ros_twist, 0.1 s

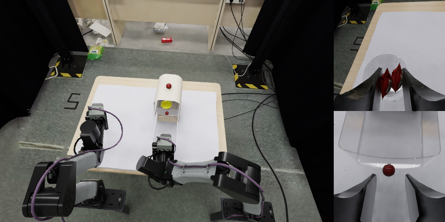R 233 56 57, 93 2 -37, 3 -100 1, 40. L 345 372 127, 96 24 -14, 21 -96 -17, 27. Camera -88 25 880, 54 3 -84, 7 -100 1

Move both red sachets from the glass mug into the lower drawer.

right_twist: {linear: {x: -0.075, y: -0.092, z: 0.015}, angular: {x: 0.02, y: 0.00, z: 0.03}}
right_gripper: {position: 0.040}
left_twist: {linear: {x: 0.000, y: 0.000, z: 0.000}, angular: {x: 0.00, y: 0.00, z: 0.00}}
left_gripper: {position: 0.009}
